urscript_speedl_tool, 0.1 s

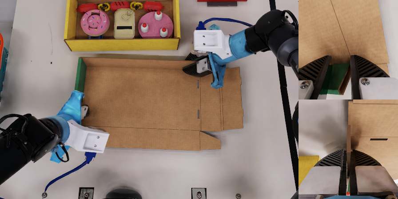R 103 668 280, -62 78 0, -2 -2 -100, 3. L -179 661 129, 8 95 30, -34 31 -89, 27. Camera 834, -1 96 27, 100 1 0

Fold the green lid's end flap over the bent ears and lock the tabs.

speedl(in_tool([0.007, -0.002, 0.009, 0.00, 0.00, 0.00]), a=5) # right
rq_move(255) # right
speedl(in_tool([0.010, -0.001, 0.000, 0.11, 0.10, 0.19]), a=5) # left
rq_move(195) # left
